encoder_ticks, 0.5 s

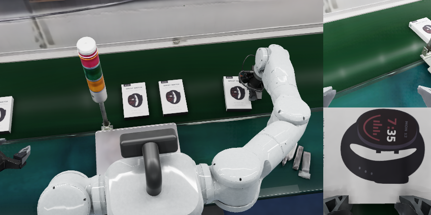R joints -22 -39 9 -45 3 -5 68, 504 -452 25, 11 9 -99, 99 -11 10, 42. L joints 140 -61 -167 -129 -29 45 -70, 254 401 258, 74 -33 -59, -41 -91 -1, 79. Camera -307 17 1288, 53 -7 -85, -12 -99 0
1793,1601,2154,1542,2081,1992,2818,42,3645,1358,150,580,1714,2555,1254,79

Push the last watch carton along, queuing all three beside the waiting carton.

1792,1597,2155,1514,2085,2020,2820,43,3645,1358,150,580,1714,2555,1254,79
